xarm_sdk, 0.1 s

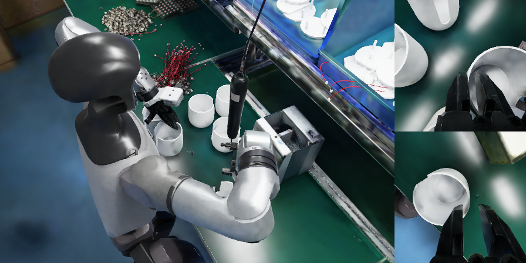R 212 -153 105, 8 11 -99, 82 -58 0, 17. L 175 121 74, 35 -52 -78, -82 -57 2, 8. Camera -65 -434 815, 30 54 -79, 87 -48 0
right.set_servo_cartesian([211.9, -153.4, 105.0, 179.7, -7.8, 54.7])
right.set_gripper_position(180)
left.set_servo_cartesian([175.1, 121.2, 74.2, 178.9, -39.0, -54.2])
left.set_gripper_position(82)

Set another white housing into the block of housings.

right.set_servo_cartesian([211.8, -153.6, 105.1, 179.6, -7.8, 54.8])
right.set_gripper_position(185)
left.set_servo_cartesian([176.5, 123.0, 66.7, 179.6, -39.3, -54.9])
left.set_gripper_position(0)
